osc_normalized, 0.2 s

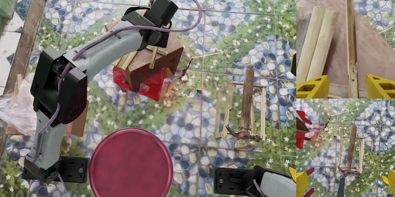R 274 -351 676, 45 1 -90, 3 -100 0, 94. L 475 12 432, 51 -8 -86, -17 -99 -1, 41. Camera 66 -5 1090, 26 4 -97, 7 -100 -2

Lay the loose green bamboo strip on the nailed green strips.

[0.000, 0.000, 0.000, 0.000, 0.000, 0.000, -1.00, 0.002, 0.003, -0.002, 0.000, 0.000, 0.000, 0.15]
